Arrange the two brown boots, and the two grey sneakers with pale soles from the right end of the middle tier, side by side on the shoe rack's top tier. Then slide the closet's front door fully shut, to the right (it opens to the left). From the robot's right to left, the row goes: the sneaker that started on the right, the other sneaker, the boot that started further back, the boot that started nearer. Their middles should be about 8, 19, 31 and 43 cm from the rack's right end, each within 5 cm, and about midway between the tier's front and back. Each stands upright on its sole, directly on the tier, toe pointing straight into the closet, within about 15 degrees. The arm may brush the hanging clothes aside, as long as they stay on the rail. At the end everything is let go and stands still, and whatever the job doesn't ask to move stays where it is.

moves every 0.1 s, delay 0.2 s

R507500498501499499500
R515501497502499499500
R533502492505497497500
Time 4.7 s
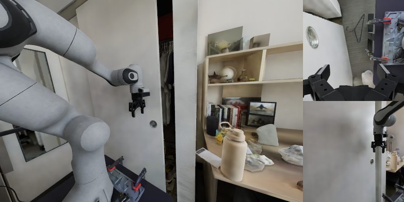C510 R473551403498600500446499416085e412464303

R549503488508495495500
R566506483510493493500
R576509479511492493500
R580512477511491492500
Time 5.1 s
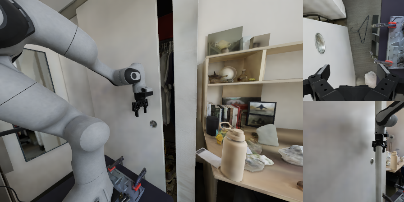C510 R484550401502600507449507414085e413463302

R582513478511491492500
R577514491512492491500
R573514503513492491500
R555513523512494492500
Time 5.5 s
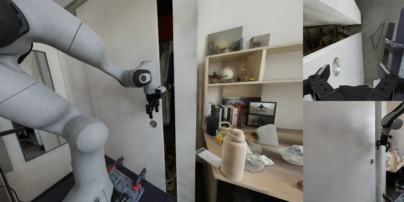C510 R507551395509597522456523413085e417462303

R538512541511496493500
R513510543507497496500
R495509538504498498500
R489507525
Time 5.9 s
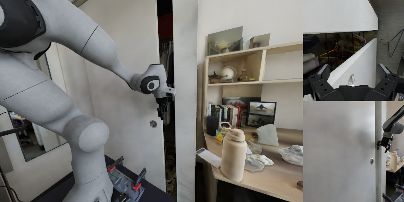C510 R520553403516593535462538415085e424460308

R488503516
R489503510
R488503508
R487504507
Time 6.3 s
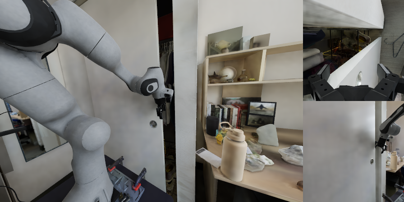C510 R517553408515592535464538415085e426459310

R486504506
R483504507
R479504509
R473504512
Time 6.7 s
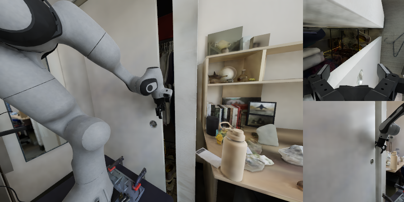C510 R517553409516592535463538415085e426459310

R468504514
R460504517
R454504520
R444504525
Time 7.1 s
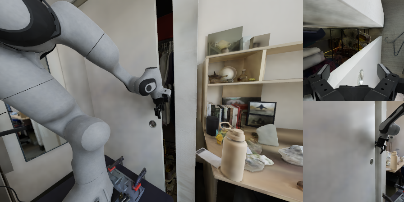C510 R514553410516592535462538416085e424459310

R437504528
R426504533
R418504537
R409504541
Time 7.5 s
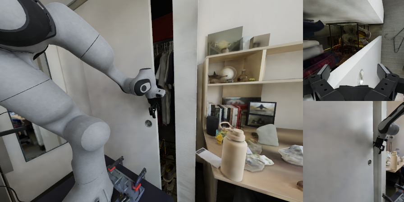C510 R503553415516592535461538416085e421460308

R402504544501497499500
R397504546502497500500
R396504547502497500500
R397504546502497501500
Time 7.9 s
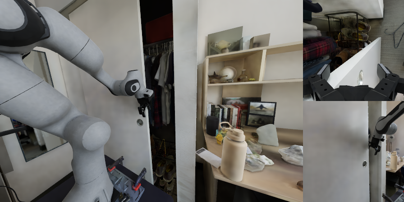C510 R478553426517593534462538416085e416462305

R400504545502498501500
R404504543
R408503542
R411504543
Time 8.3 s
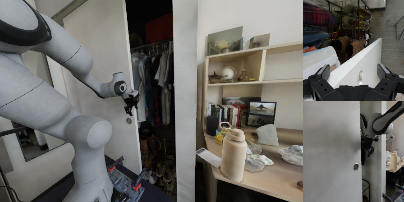C510 R454553436518592535464540416085e414462306

R411504544
R410504545500500503500
R407504546500499503500
R416504542499499503500
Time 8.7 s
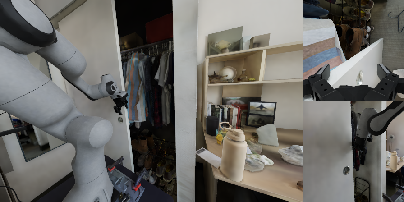C510 R431553445519591536463541417085e412461311

R425504537498498502500
R443515518492491503500
R461527500486485504500
R477544484480478501500
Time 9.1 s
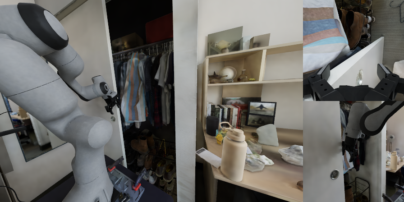C510 R407554454516592536467539414085e412459321

R485556474476472498500
R495566477479471490500
R503572482484471482500
R512573488490473475500
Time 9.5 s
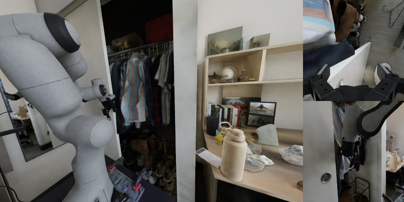C510 R403566449513596523487525404085e415457329

R509556494495480481500
R510552498498484482500
R507538501500488488500
R511542501501487484500
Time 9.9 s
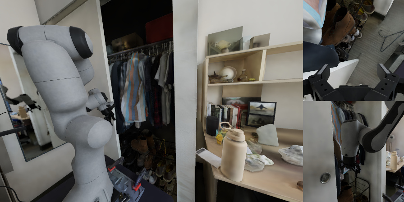C510 R407583445532592521517516403085e419457341

R507536500500490488500
R511546499500487482500
R514554500500485477500
R517562501501482473500
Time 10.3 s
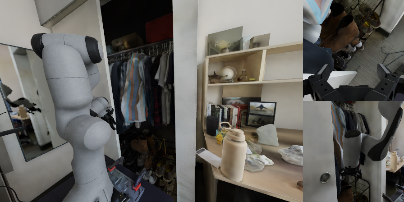C510 R413593445547583529536512407085e424460356

R510562502500484477500
R506558503500486481500
R502541505499492488500
R500526506500496494500
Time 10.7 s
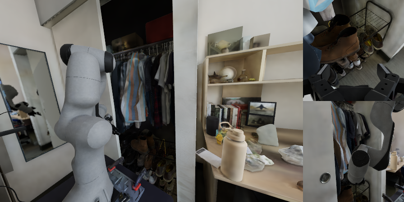C510 R418608443560569540553502416085e429466371

R499513507
R500505508
R500502506
R500503504
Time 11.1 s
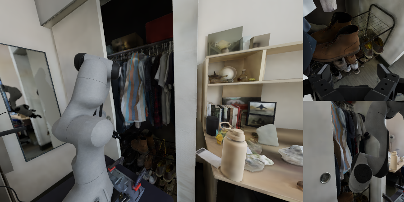C510 R417612444561568540555499417085e431470378

R500504502
R500505500
R500504500
R500502500
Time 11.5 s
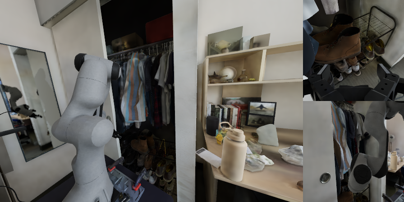C510 R417612445562567541556500417085e431471379

hold
hold
hold
hold
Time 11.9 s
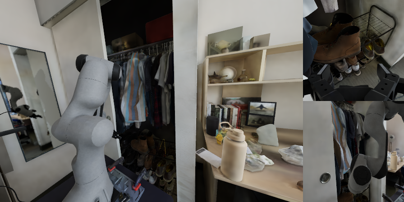C510 R417613445562567541555500417085e432471381

hold
R523504514501498499500
R545510529502496498500
R569516543502495497500
R582524550501495498500
R584530552499494500500
R582533552499492500500
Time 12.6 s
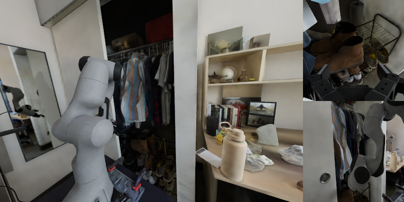C510 R434614456563561548560501420085e436474383

R576535549498490501463
R572537546497487501463
R546529531496490502467
R523521518496493502477
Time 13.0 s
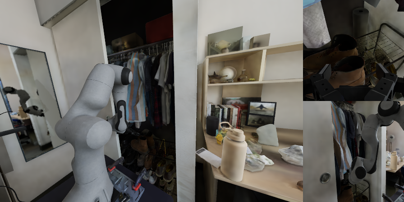C510 R459622471560558555567501425072e447481388

R522520519496491502487
R530521526497488502500
R537520525497488502500
R541520521497491502500
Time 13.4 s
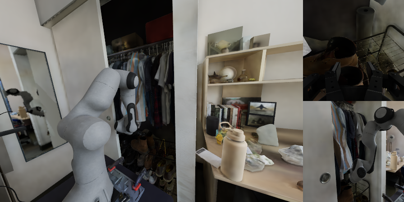C510 R469628477555559559573501431048e455487392

R527515513497495502500
R511510508497497502500
R499505506497497502500
R495501505497497501500
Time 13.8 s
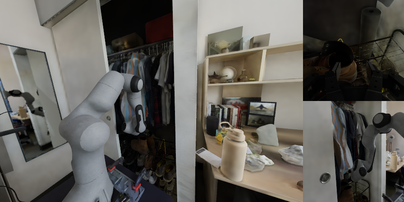C510 R480633481552560561576500435048e460492393

R495499504498497501500
R496498503498497501500
R497498503
R499498501
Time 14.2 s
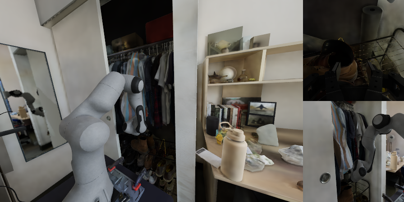C510 R479633482550561561577500436048e461493393

hold
R501499499
R502499498
R501499498
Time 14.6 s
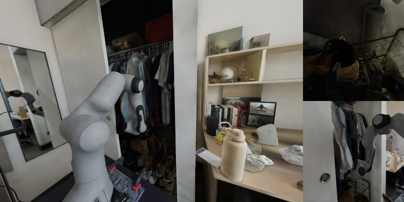C510 R478633483549562562578500438048e461493393

hold
hold
hold
hold
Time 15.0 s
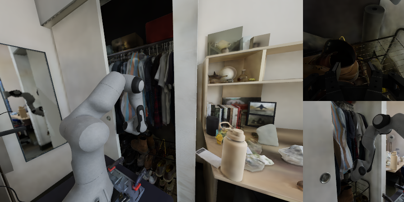C510 R479633482549562561578500437048e462494393

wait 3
R511512511
R522524523
R532535534
R538546541
R533547537
R525544532
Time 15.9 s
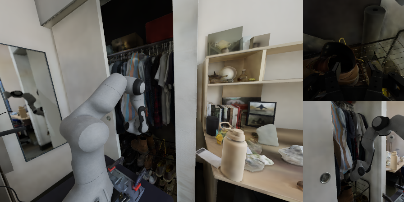C510 R486638489550561562578500437048e465501396

R515535524
R508527519
R505518515
R504513512
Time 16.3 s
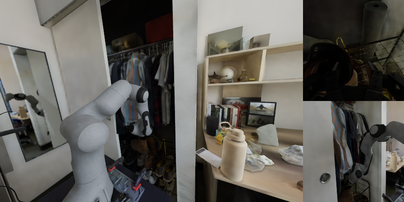C510 R490647494550562561578500437048e468510399

R502507509
R501503506
R500502505
R500502505
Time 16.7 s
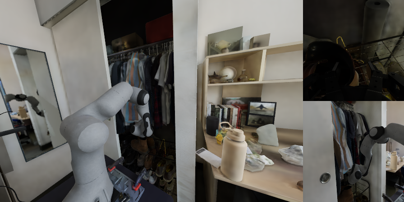C510 R491649495549562561578501437048e469513400

R500502505
R500502505
R500502505500500499460
R500502504500500499460
R500503502500500499460
R500503501500500500466
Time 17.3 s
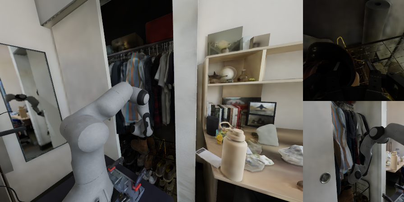C510 R491648496549562562578500437034e469513400

R501503500500501500476
R501501499500501500486
R500501499500501501489
R500501499500501501489
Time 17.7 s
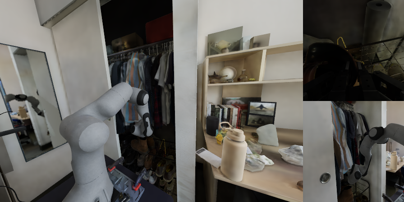C510 R491649497549561562578499438012e468513401

R500501499500501501489
hold
hold
hold
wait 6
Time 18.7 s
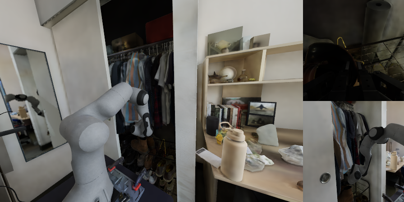C510 R491649497549561562578500438012e468513400

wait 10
R503487496503503503490
R506472493507506505490
R521471476507517505490
R534469459507528503490
R542470449505533500490
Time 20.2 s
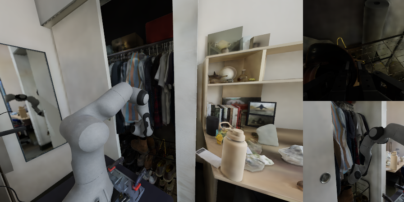C510 R493648494551563558571507430012e469512399

R545470444503535496490
R546471444502534494490
R546471444502534494490
R542473449501530494490
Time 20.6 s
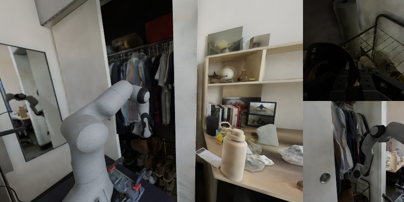C510 R503648482565564541545510411012e470509398

R539474454500527493490
R530481466498518493490
R521488477497511493490
R514493485496505494490
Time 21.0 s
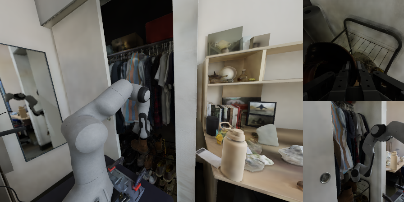C510 R513648470574564519517510402011e471508396

R512498488495502494490
R512498489495501494490
R512498490495501494490
R512498490495501494490
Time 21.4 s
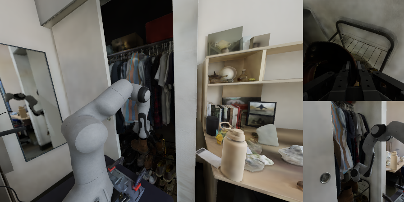C510 R513648469575564518515510402011e471508396

R512498490495501494490
R512498490495501494490
R512498490495501494490
R512498490495501494490
R512498490495500494490
R512498490495500494490
R512498490495500494490
R512498490495500494490
R512498490495501494490
R512498490495501495490
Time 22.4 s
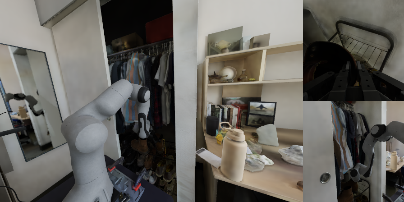C510 R513648469575564517515509402011e471508396

R513498490495501495490
R513498490496501495490
R513498490496501495490
R513498490496501495529
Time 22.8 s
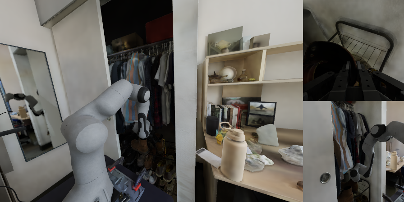C510 R513648469575563517515509402011e471508397

R513498490496501495529
R512498490496501495527
R510497492496500496517
R505495497497499497508
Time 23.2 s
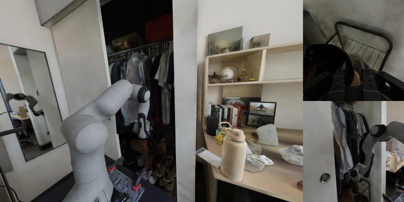C510 R515648467577562515514507401031e471509397

R502493501
R501494502
R500494502
R499494502
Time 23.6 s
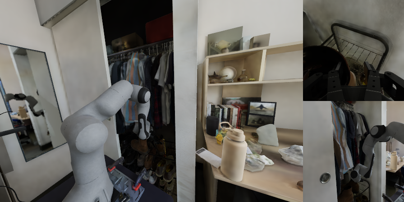C510 R516649466578561514514504401039e471509397

R499495502
R499495502
R499495502
R499495502
R499495502
R484474500500498501500
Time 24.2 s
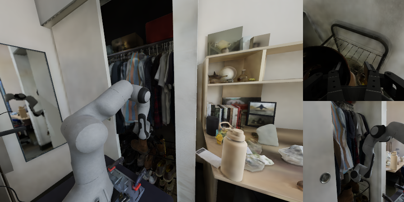C510 R517648466579560514514504401039e471509397

R470453497
R447444493498492504500
R429442490496486506500
R409459487493475511500
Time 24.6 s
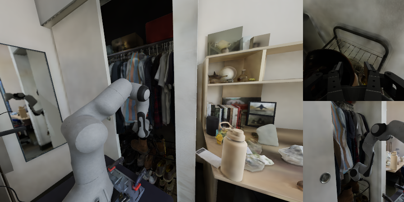C510 R512640468578561515516504401039e469502394

R396478485490468515500
R400487486488464517500
R410490489488462517500
R446493494491471512509
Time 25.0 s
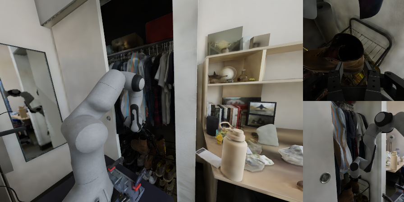C510 R484630467564572529541500409039e462488388

R478496497494481508509
R491500501493480509506
R491503504490475512500
R490504505490476513500
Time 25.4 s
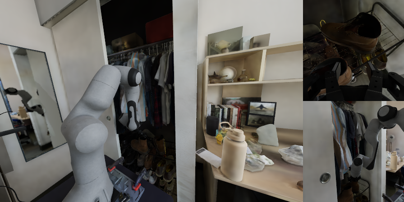C510 R471627466546581536565497424048e461482384

R492503507492479511500
R493504507495487508500
R493505506498492506500
R492506504499496505500
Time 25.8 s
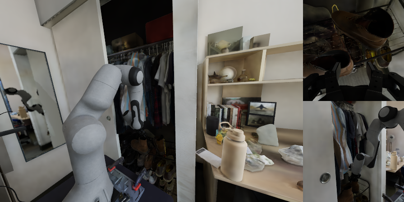C510 R471626467534587537577497436048e463482382

R493507503499497504500
R494508503499498504500
R494508503499499504500
R496507503500499504500
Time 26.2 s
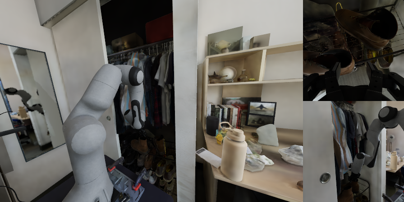C510 R470626467531587537579498439048e463482382

R497507503
R498506502
R498505502
R498502502
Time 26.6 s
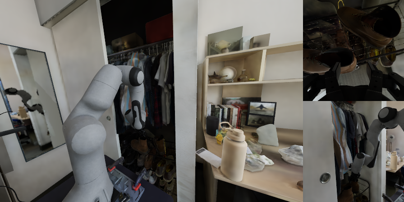C510 R469627467528588537579500439048e464483383

hold
hold
R501498499
R502498499
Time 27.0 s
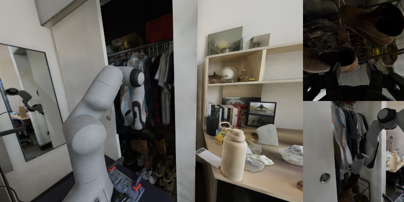C510 R468628468528589537580501439048e464484383

R501498499
R501498499
R500498499
R500498499
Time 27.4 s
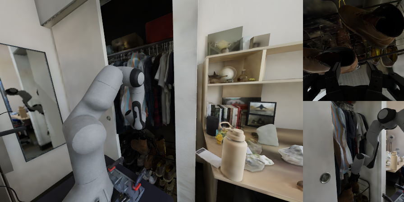C510 R469628468528588538580500440048e464484384

R500498499
R500498499
R506517506500502500500
R511535513500504500500
R516552519500504499500
R517565524499505499500
R513561522499503500500
